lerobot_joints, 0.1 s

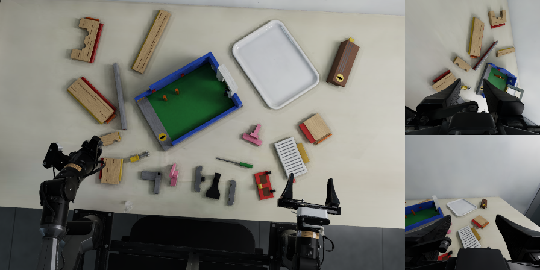R joints -3 0 0 -1 15 1, 182 -314 196, 99 -7 -14, -7 -100 0, 100. L joints 5 55 -30 -15 40 -49, 227 287 155, 54 -10 -84, 73 -45 52, 49. Camera 127 -26 1315, 14 1 -99, 7 -100 0
{"right_j1.pos": -3.4, "right_j2.pos": -0.1, "right_j3.pos": 0.0, "right_j4.pos": -1.2, "right_j5.pos": 14.8, "right_j6.pos": 0.9, "right_grip.pos": 100, "left_j1.pos": 4.8, "left_j2.pos": 55.5, "left_j3.pos": -30.2, "left_j4.pos": -14.5, "left_j5.pos": 40.2, "left_j6.pos": -48.6, "left_grip.pos": 49}

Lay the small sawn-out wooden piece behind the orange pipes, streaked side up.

{"right_j1.pos": -3.4, "right_j2.pos": -0.1, "right_j3.pos": 0.0, "right_j4.pos": -1.2, "right_j5.pos": 14.8, "right_j6.pos": 0.9, "right_grip.pos": 100, "left_j1.pos": 8.9, "left_j2.pos": 73.7, "left_j3.pos": -38.2, "left_j4.pos": -19.9, "left_j5.pos": 44.8, "left_j6.pos": -66.2, "left_grip.pos": 49}
